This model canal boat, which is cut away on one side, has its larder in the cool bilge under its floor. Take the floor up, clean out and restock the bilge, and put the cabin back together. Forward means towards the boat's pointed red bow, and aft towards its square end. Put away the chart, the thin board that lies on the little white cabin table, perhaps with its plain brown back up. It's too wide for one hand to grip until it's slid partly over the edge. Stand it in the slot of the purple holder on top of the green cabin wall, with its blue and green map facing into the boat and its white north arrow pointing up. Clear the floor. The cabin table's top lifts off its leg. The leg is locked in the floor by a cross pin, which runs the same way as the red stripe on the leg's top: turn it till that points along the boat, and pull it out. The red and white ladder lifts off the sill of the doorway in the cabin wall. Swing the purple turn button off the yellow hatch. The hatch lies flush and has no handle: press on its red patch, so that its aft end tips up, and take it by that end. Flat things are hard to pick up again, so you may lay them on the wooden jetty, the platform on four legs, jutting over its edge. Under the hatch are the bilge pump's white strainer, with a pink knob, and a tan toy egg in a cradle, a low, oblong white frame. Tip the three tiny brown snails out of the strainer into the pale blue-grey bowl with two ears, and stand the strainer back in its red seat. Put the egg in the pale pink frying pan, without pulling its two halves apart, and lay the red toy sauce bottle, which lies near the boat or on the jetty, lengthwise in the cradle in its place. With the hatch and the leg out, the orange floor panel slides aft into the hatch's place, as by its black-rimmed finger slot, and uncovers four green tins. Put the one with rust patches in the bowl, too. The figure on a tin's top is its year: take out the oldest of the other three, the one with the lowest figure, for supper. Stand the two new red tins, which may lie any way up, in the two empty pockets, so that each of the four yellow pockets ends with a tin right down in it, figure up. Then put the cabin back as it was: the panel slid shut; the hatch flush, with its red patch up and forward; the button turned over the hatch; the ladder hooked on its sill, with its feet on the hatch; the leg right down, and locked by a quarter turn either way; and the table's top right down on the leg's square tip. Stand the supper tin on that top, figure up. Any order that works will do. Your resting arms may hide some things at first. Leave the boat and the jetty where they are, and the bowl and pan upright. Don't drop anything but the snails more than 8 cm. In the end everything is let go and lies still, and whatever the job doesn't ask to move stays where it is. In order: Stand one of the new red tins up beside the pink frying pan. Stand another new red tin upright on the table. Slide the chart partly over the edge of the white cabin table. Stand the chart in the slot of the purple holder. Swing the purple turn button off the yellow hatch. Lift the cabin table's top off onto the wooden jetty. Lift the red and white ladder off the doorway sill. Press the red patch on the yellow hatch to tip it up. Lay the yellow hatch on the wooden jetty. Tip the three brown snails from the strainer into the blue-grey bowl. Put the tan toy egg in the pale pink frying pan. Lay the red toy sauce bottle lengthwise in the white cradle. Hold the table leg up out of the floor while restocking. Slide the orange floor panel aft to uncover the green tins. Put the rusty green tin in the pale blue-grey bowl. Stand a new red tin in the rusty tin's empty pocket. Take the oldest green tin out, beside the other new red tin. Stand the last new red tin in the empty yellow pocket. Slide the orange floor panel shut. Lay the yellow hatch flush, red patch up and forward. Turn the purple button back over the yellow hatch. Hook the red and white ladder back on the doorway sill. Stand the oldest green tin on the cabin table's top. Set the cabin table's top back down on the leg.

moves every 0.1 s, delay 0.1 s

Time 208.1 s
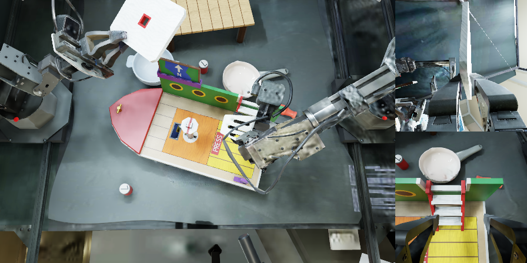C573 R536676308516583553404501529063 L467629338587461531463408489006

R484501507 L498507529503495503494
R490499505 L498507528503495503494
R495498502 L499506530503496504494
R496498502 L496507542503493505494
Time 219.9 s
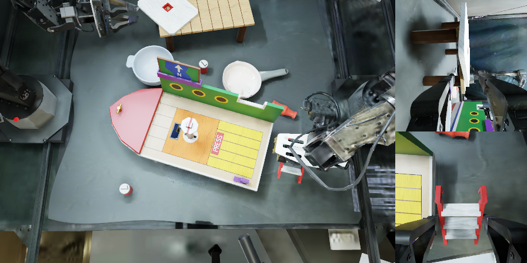C573 R562682286499599511402496522057 L460680390596512525512401501031

R525513486491499501490
R528517485490500501490
R533521482488499501490
R525515486491499501490
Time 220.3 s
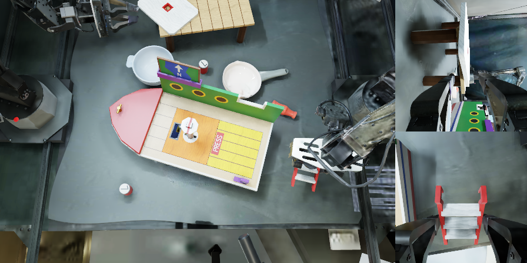C573 R571687282497600499403497522057 L460680390596512525512401501031

R525516487492499500490
R528518485492499499490
R531520484492499499490
R525516486493499499490
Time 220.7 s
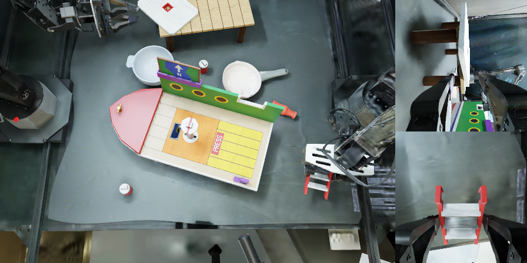C573 R580693278496599490402499522057 L460680390596512525512401501031

R517516491495499499490
R511518495
R509519496
R508517496
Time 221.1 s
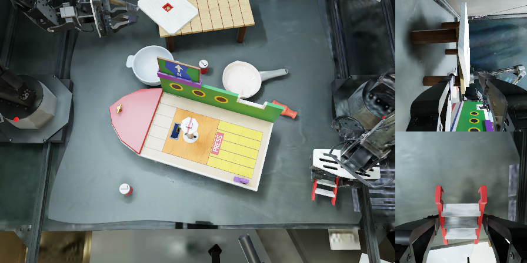C573 R585698275496599484402500522057 L460680390596512525512401501031

R507515497499499499490
R506513498
R504512499
R504512499
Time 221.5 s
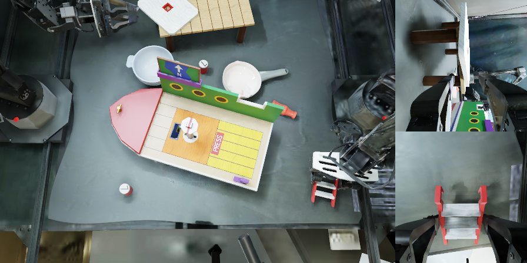C573 R586702274496598483403500522057 L460680390596512525512401501031

R504512500
R504511500
R504508500
R504506500
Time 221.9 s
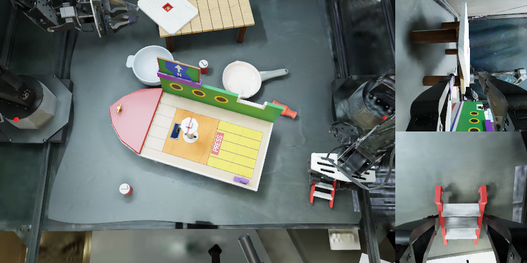C573 R586705274496598483403500522057 L460680390596512525512401501031

R504504500
R504504501
R503503500
R503503500
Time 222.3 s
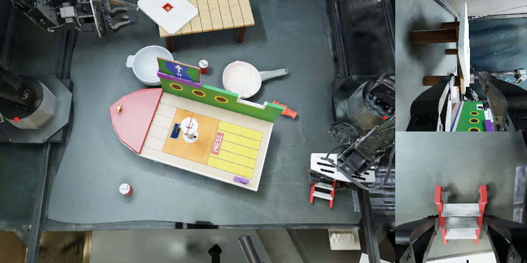C573 R586705274496598483402500522057 L460680390596512525512401501031

R503503500
R502502500
hold
hold
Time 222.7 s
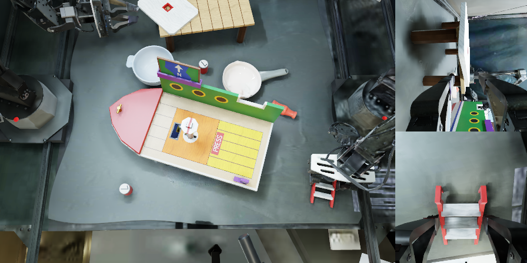C573 R587706274497599483402501521057 L460680390596512525512401501031

hold
R500500500500500500514 L501495489506500505500
R500500500500500500507 L501491478512500510500
R500485503 L502486471517501513500
R501470505 L502486470518501513500
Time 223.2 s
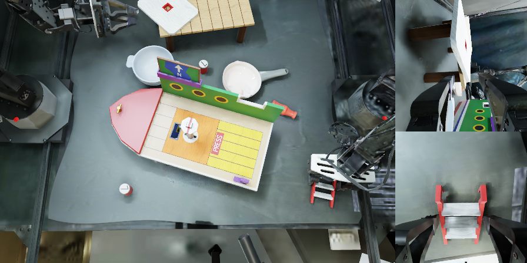C573 R587706274498599483402501521062 L460677385595516526519402492031

R499473503 L501492482511500508500
R496470500499501501464 L500492481511501508500
R494464498499502501464 L500491479514502509500
R495471498499479505477 L502487471519504509505
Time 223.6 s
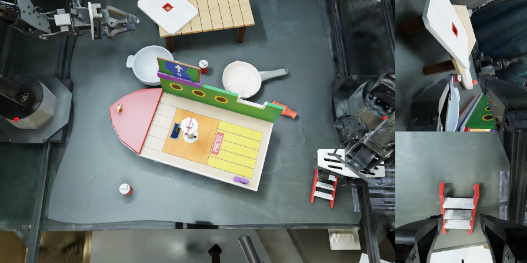C573 R589697276499599484402502519041 L460673377593523528530408475031

R495484498499456508495 L502487469519505509505
R494493498499442510500 L502485468519505508505
R493494497500441511500 L502485467519506507500
R493495497500441511500 L502485465518507506500
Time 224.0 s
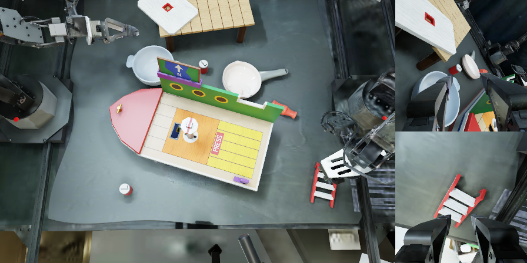C573 R589693276499599484407493463027 L461667365593525528537421450036

R493495496499441511500 L502485464517508505500
R494495496499462507500 L502491477511505504500
R494496496499466506500 L502491477509506503500
R494496497500459508500 L502489474511507503500
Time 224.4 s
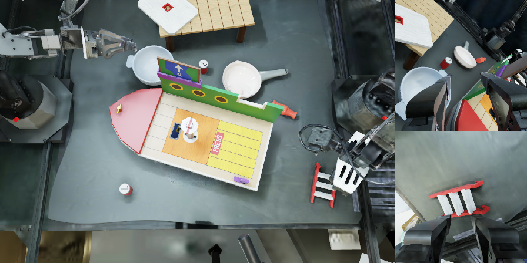C573 R589693276499599484450486414027 L462661353594525524534435432037

R493496497499464507500 L503490475510508503500
R493496496499464507500 L504489471508509504505
R493496496499459508500 L504487471508509504505
R493496496499462507500 L506485470508510503500
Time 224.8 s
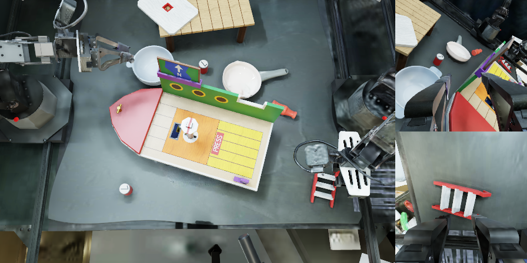C573 R589693277499599484500484401027 L462658343595525518529446421040

R493495495499462507500 L507481469507511503500
R493495495499459508500 L507478469507511504500
R493495495499462508500 L507478469507511504500
R485494498504476507500 L508479468507512506500
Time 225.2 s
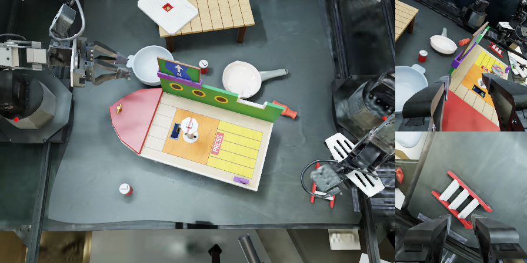C573 R589693277499599484551487415027 L463653331596529507520455413041

R477493499509488508500 L508478466507513507500
R476492499510494507500 L507480469506512506500
R475491499511495508500 L507479468504512508500
R472491499512495509500 L507478467504511509500
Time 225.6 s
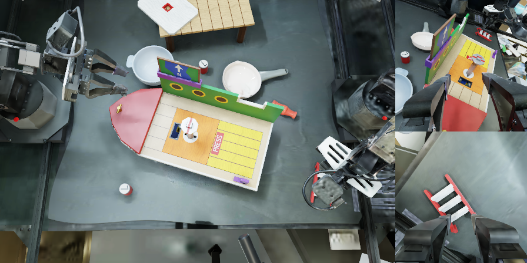C573 R584692278494600495566500425027 L464648320593536495508466406041

R476492498509496508500 L507482471503509508500
R476492499510496509500 L507482468504511509500
R473491500512496511500 L507480467506512511500
R478491498509497509500 L507483473504509509500
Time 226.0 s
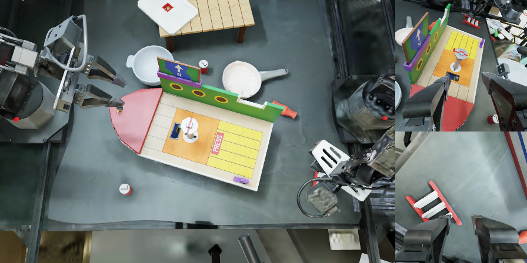C573 R577691280485598509569517430027 L465642310588546485499472404041

R476491498510496510500 L508484470505510510500
R473490499513496512500 L510484468506511513500
R470489500515496514500 L514487466507512516500
R469489500515496514500 L517492468508511518500
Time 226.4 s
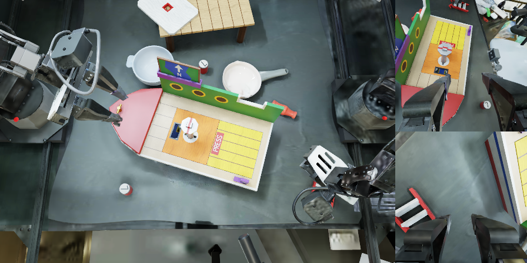C573 R569690281474593524570536438027 L466638299577559478489478403041

R469489500515496515500 L524500476508508519500
R469488500515496515500 L528505480507506519500
R470488500514496515500 L533513488506503519500
R472489500513496515500 L536518494506502519500
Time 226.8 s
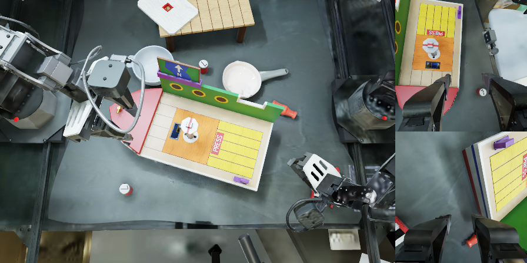C573 R560688283459582540566557452027 L473640291559578477482485403041

R478490498509497512500 L530514500504500514500
R480490498508497511500 L530515502503500513500
R479490498508497512500 L533517501502500514500
R480490498508498512500 L533518502502500514500
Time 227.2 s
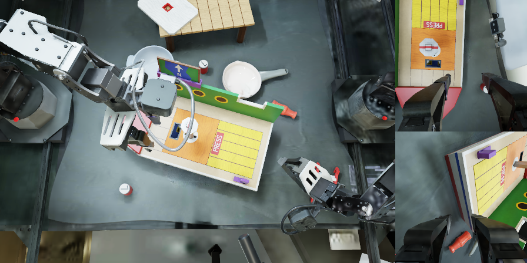C573 R554687284447569549560571464027 L482648290541589481482487402041

R480489497508498512500 L534518502500501513500
R480489498508497512500 L535519501499502513500
R480489498508497513500 L537520502499502513500
R479489498508497513500 L538521502498503512500
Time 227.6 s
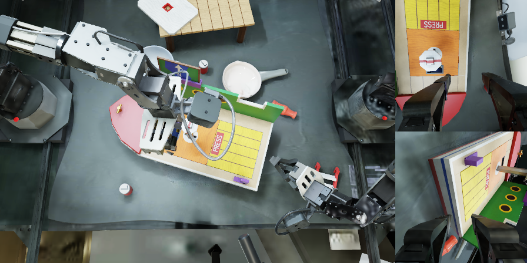C573 R548685286439556555553581475027 L492656291524595481481486403041

R480489498508497513500 L537521502498504511500
R480489498507497513500 L538520502497504510500
R485490498504498510500 L527511501497503507500
R490492498501499506500 L525514501497503505500
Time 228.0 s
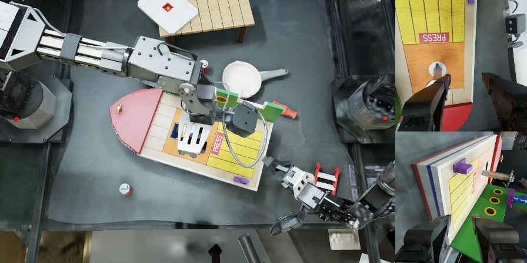C573 R543684286430542558544589488027 L503666291508597478477481405041

R493492498498501504500 L527518501496504504500
R495493498498501504500 L528520502496504504500
R495493498498501504500 L521520503497502502500
R495493498498501504500 L513518503
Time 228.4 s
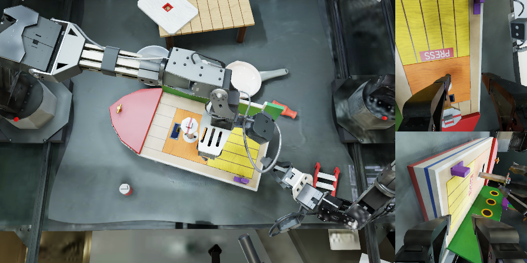C573 R542684286429540558542590489027 L510675291500597475473476407041

R496494499498501502500 L509515501
R498496500 L506508502
R498497500 L504508502
R499497500 L502508502
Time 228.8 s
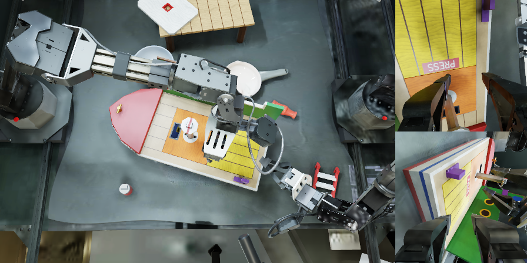C573 R541683285428539558540591488027 L513681291500597474472475407041

R500498501 L502508502
R500498500 L502507502
L502506503
L502505502
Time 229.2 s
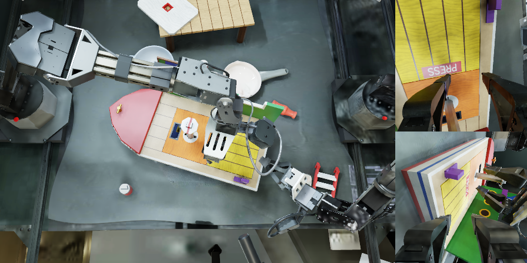C573 R541682285428539558540591488027 L513684291500597474472475407041

L502505502
L502504502
L502501503
L502498502
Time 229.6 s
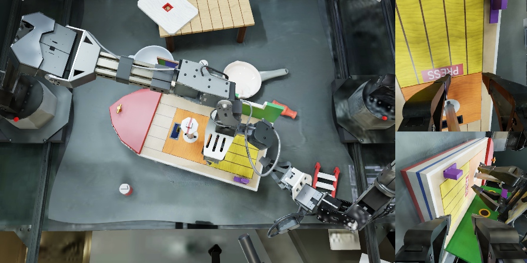C573 R541682285428539558540591487027 L513687291500597474472475407041

L502497502
L502497502
L502496502
L502497502
L502497502
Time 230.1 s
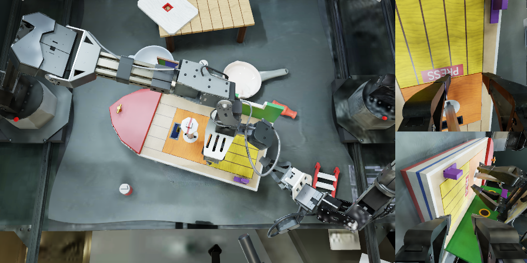C573 R541682285429539558540591487027 L513687291500597474472475407041

L502497501
L501497500
L502498500
L502497500
L502498500
L501498500
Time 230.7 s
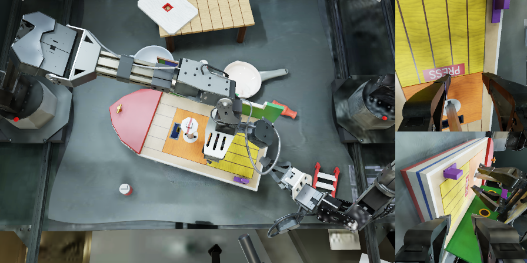C573 R541682285429539558540591487027 L513687292500597474473475407041

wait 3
L500503500
L500506500
L500506500
L498508500
L496511500
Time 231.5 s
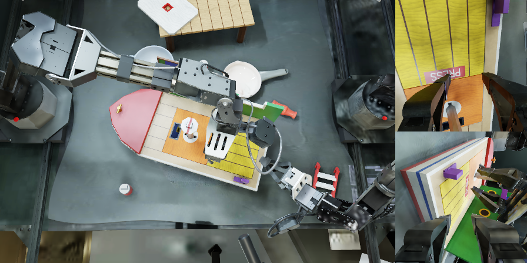C573 R541682285429539558540591487027 L514687292502596474473475407041

L495513500
L495512500
L495512500
L495512500
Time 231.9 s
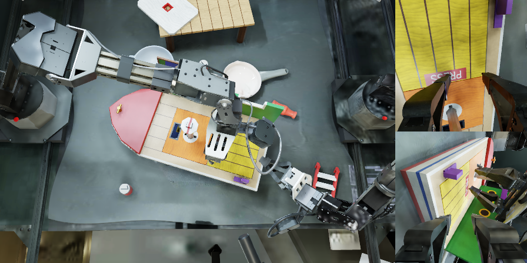C573 R541682285429539558540591487027 L514688292503596474473475407041

L495513500
L495513500
L495513500
L495513500
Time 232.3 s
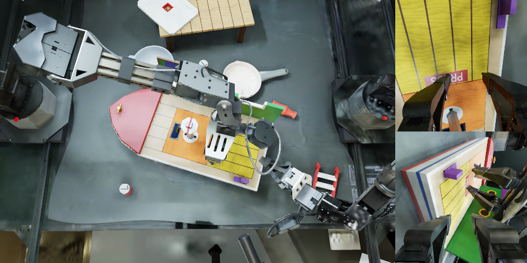C573 R541682285429539558540591487027 L514690292503596474473475407041

L494512500
L494511501
L494510501
L495509500
